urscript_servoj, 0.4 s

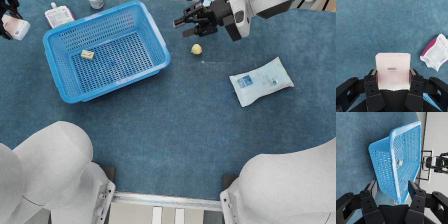R joints -19 24 26 -127 62 119 83, 478 -11 137, -17 86 -49, -9 48 87, 56. L joints 46 -5 -18 -141 -3 136 -90, 413 472 186, 0 -1 -100, 97 -25 0, 49. Camera 1 2 804, 30 2 -95, 7 -100 0
servoj([-0.3302, 0.4113, 0.4461, -2.2194, 1.0885, 2.0809, 1.4453]) # right
rq_move(87) # right
servoj([0.8014, -0.0802, -0.3119, -2.4578, -0.0489, 2.3757, -1.5658]) # left
rq_move(109) # left

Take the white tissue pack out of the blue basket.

servoj([-0.3728, 0.5197, 0.4530, -2.1616, 1.1376, 1.9766, 1.3636]) # right
servoj([0.8144, 0.1311, -0.2746, -2.3755, 0.0662, 2.5023, -1.7649]) # left
rq_move(229) # left
